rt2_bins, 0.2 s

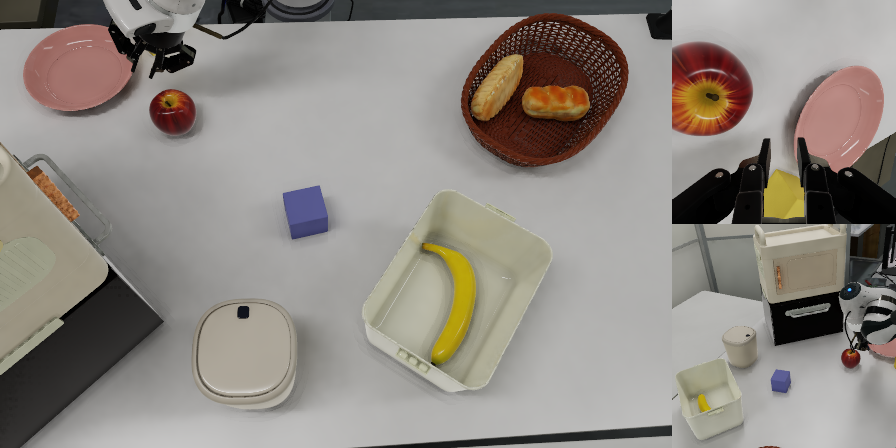R 428 -238 94, -7 -46 -88, -8 -88 47, 27. Camera 1068 88 858, -42 1 -91, -2 100 2

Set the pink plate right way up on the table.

0 123 124 119 113 129 124 179
